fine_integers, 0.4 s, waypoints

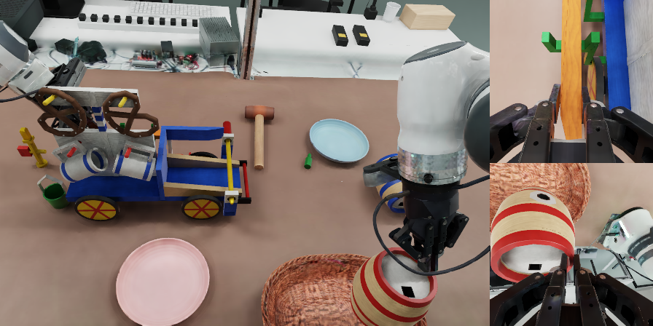R 94 -202 254, -44 -27 -86, 24 -96 18, 8. L 531 452 129, 0 -53 -85, -100 1 0, 21. Camera -107 182 745, 65 -14 -75, -9 -99 10
9395,-20214,25437,28085,2752,-7123,771,53113,45233,12948,19001,-19126,5476,2140

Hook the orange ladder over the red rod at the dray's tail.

9286,-19883,23855,28405,2527,-7320,47,53113,45226,12949,18992,-19130,5451,0
